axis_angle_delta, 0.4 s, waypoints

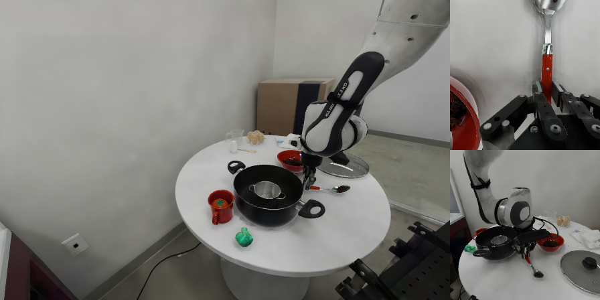R 513 -95 23, -2 -1 -100, -79 61 1, 16. Camera 137 403 501, 82 -33 -47, -40 -91 -7

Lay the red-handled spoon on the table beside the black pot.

position: 0.6 0.0 -0.6; rotation: -0.92 0.19 0.35 0.5; gripper: 0.0
